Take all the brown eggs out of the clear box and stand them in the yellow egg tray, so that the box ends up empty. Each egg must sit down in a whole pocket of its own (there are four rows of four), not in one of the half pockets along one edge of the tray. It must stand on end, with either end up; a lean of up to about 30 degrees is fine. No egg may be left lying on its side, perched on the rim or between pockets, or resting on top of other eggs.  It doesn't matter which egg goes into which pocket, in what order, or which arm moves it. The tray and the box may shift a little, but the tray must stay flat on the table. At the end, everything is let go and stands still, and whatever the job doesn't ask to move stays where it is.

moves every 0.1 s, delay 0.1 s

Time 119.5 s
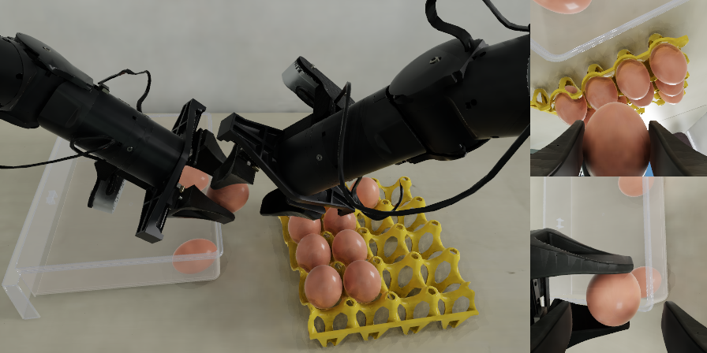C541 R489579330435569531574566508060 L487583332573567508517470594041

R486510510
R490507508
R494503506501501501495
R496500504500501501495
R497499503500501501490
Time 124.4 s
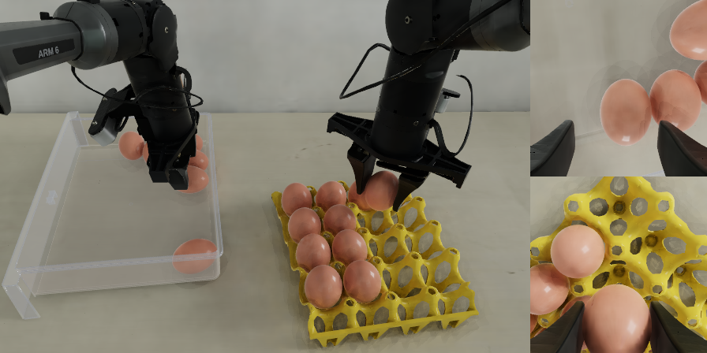C541 R534594344500600501580501440042 L466601365508599514505486599055

R500518501 L502523505
R499516500 L502521504
R499513501 L502519503
R499511500 L502516502
R499507500500499501514 L502512503501501500495
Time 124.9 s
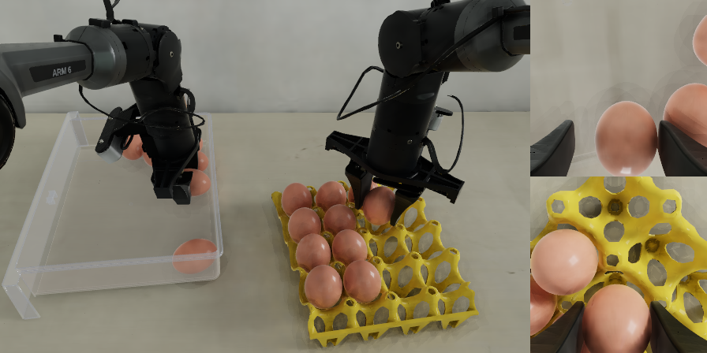C541 R534600344501600499580499441042 L466608365508599513505487599055

R499505499500499501511 L502509503502501500495
R499504499500499500506 L501508503501500501490
R499503499 L501507503501500501490
R499503499 L501505503501500501490
R499503499 L501505503501500500490
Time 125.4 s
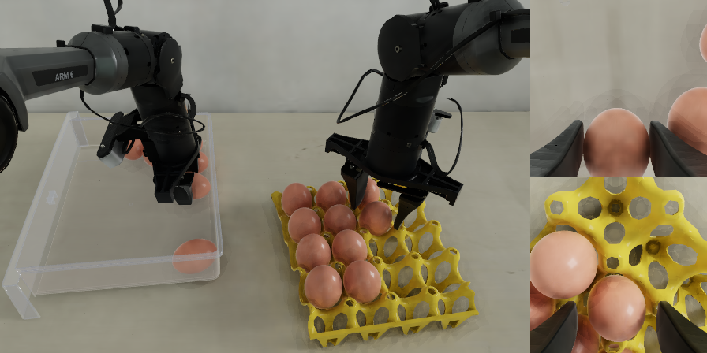C541 R534600344501600499581499441053 L466609365508599513505487599043

R499503499 L501504503501500500490
R499503499 L500504503502500501495
R499503499 L501504503501500501495
R499497499501499501500 L501498503502500500495
R499490500 L501492503502500500505
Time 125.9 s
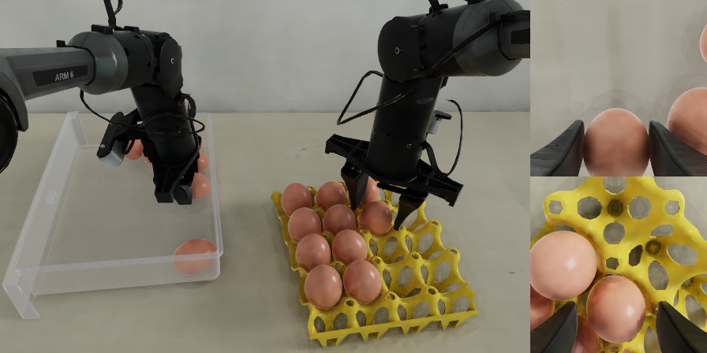C541 R534601344501600499581499441053 L466609365508599513505487599042

R495474499505498503500 L501474502504500499500
R491460497508497505500 L501457501506500498500
R476456493513491511500 L507450492506503492500
R462460488516486516500 L512453483505505487500
R446466483520480522508 L521466468503510477500
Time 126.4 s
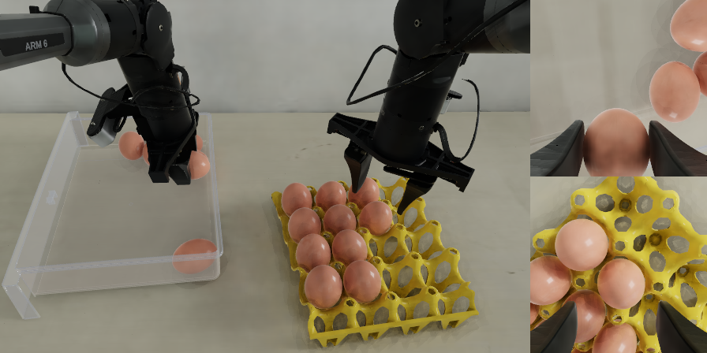C541 R533592343497600506583506444053 L467599364511598517505483598042

R437468481523477525508 L528477459503513470500
R434467480525475527500 L533481452503515465500
R433465481526475527500 L536482449503515462500
R439466483525478525500 L534481454503514464500
R446468485523480523500 L530482460504512468500
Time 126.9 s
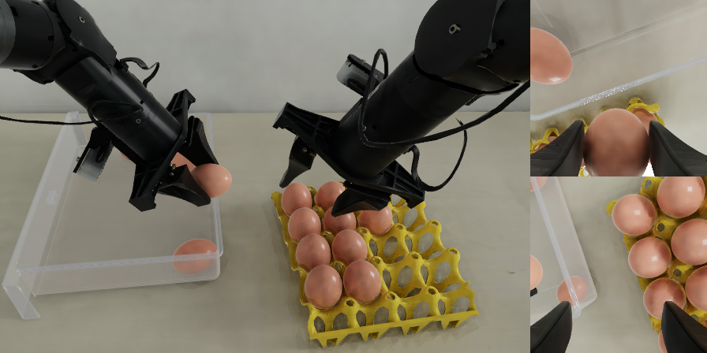C541 R509582334459588525586546480060 L478588343553585509515480597042

R462475490517487517500 L521486474504508477500
R475480495512491511500 L514490483503505485500
R487485498506497506500 L507494493501502492500
R494489500504499504500 L502497498501501497500
R497491500502500503500
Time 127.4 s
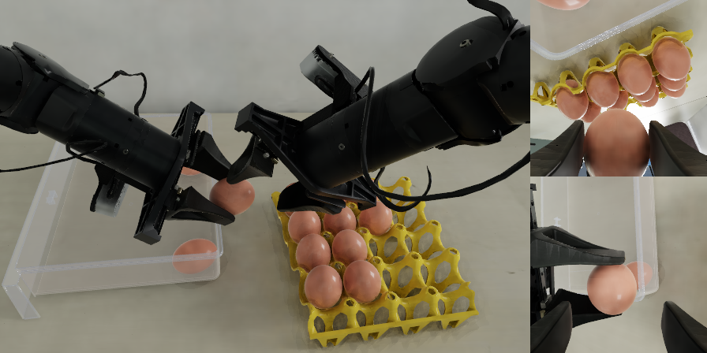C541 R494575329436571530575565507060 L487583332577563505517471594042

R497492501
R498492501
R498492501
R498492501
R498492501
R498492501
R498493501
R499494501
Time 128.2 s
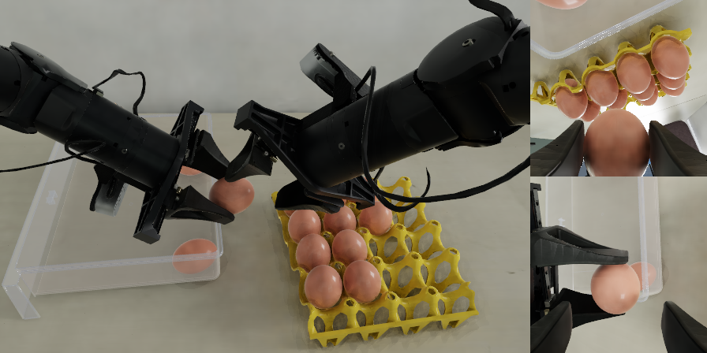C541 R494574329435570531575566507060 L487583332578563505517471594042

R499496501
R499497501
R499497500
R499497500
R499497501
R499498501
R499498501
R499498500
R499498500
R499498500
R499498501
R499498501
R495503503
R491509505
R487515509
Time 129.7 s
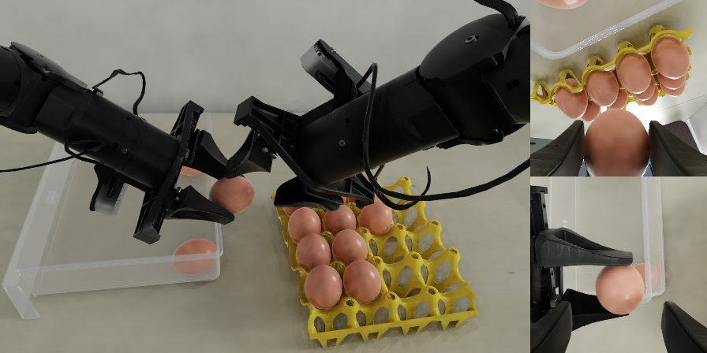C541 R493573329434569532574567508060 L487583332578563505517471594042

R484520511
R484519511
R485516510
R488512508
R491509506
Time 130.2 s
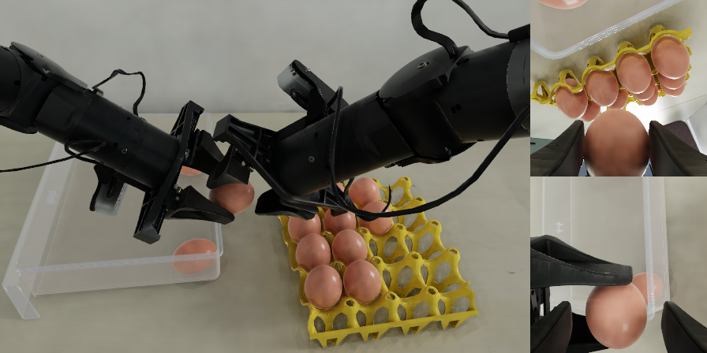C541 R488580332434569532574567508060 L487583332578563505517471594042

R494506504500500500495
R496504503500500500495
R498503502500500500490
R498502502500500500490
R498502502500500500490
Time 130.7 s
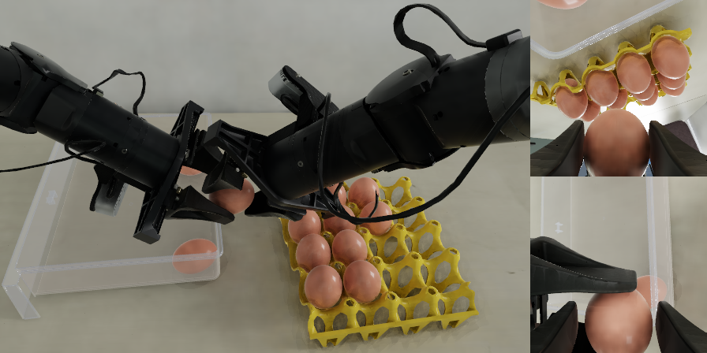C541 R486581333434568532574567508052 L487583332578563505517471594042

R498502502500500500490
R498502502500500499490
R498502501500500500490
R498502502500500500495
R499502502500500500495
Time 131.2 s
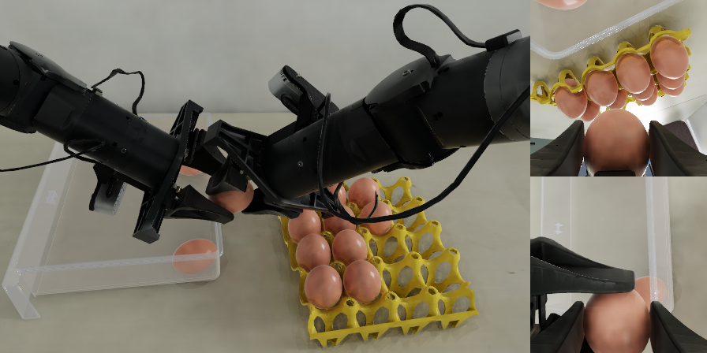C541 R486581333434568532574567508042 L487583332578563505517471594042

R499502502500500500495 L500500500500500500514
R498502501500500500505 L500499500500500500514
R502501500 L496498501500500500508
R506501499 L492498501
R517499496499501498500 L482497505500499501500
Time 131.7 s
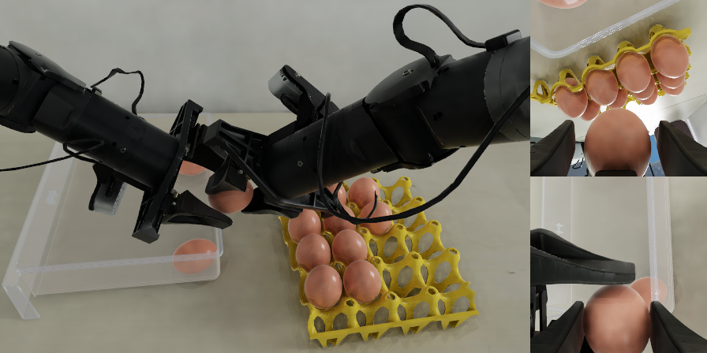C541 R486581333434568532574567508042 L486583332578562505517471594055

R528497494498502498500 L473497508500498502500
R539498494493507493500 L471501522499494507500
R545502493488510488500 L472504535499490512500
R553508491480517481500 L475509554498483519500
R559512491475522476500 L475517567497478524500
